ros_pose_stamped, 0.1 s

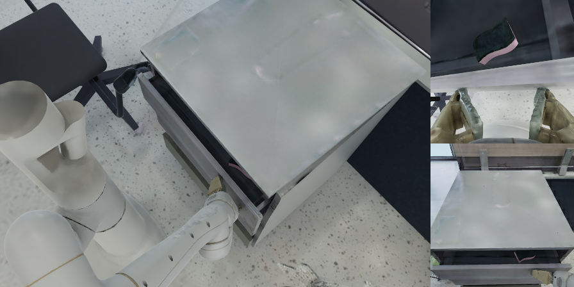R 322 -215 -169, 52 36 -77, -2 -90 -43, 93. Camera 72 -465 947, 26 33 -91, 78 -63 0
pose: {position: {x: 0.3219, y: -0.2152, z: -0.1695}, orientation: {x: -0.939, y: 0.072, z: -0.263, w: 0.211}}
gripper: {position: 0.0930}

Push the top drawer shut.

pose: {position: {x: 0.3425, y: -0.2154, z: -0.1682}, orientation: {x: -0.938, y: 0.070, z: -0.266, w: 0.211}}
gripper: {position: 0.0918}
